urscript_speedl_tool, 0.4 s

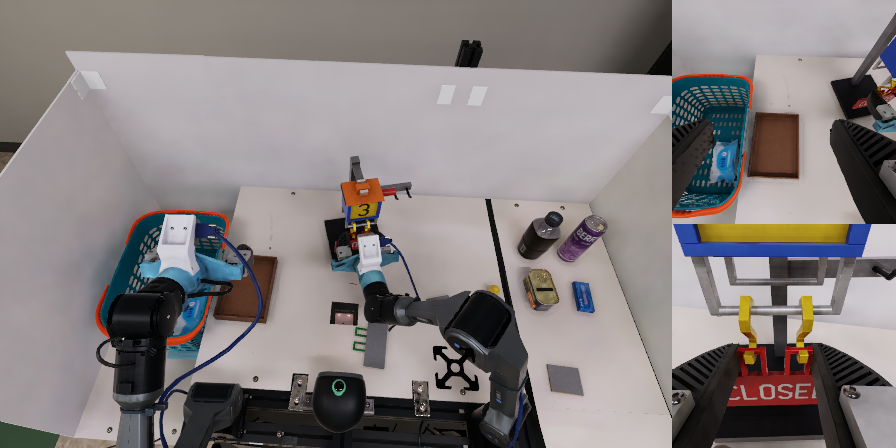R 68 842 549, -17 25 95, 98 1 18, 57. L -224 625 372, 6 63 78, 100 -3 -5, 97. Camera 952, 1 82 57, 100 -1 0

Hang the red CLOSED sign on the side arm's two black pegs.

speedl(in_tool([0.033, -0.001, -0.020, 0.01, -0.01, -0.02]), a=5) # right
rq_move(212) # right
speedl(in_tool([0.000, 0.000, 0.000, 0.00, 0.00, 0.00]), a=5) # left
rq_move(0) # left
